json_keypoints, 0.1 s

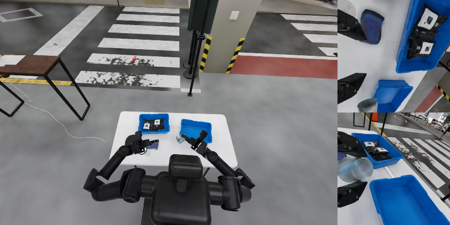R 477 -52 180, 63 49 -60, -14 -69 -71, 60. L 420 206 143, 49 -45 -75, 8 -83 55, 78. Camera -122 71 1285, 62 2 -79, 8 -100 3
{"right": {"points": [401.1, -110.6, 252.5, 482.5, -24.4, 208.5, 471.6, -80.0, 152.0]}, "left": {"points": [361.8, 260.7, 232.6, 424.1, 165.5, 170.2, 416.1, 247.1, 115.6]}}

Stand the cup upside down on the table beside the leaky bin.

{"right": {"points": [377.2, -123.1, 249.4, 454.9, -57.3, 182.9, 454.7, -90.5, 161.6]}, "left": {"points": [341.8, 275.3, 220.3, 394.4, 187.6, 140.6, 400.6, 278.8, 104.8]}}
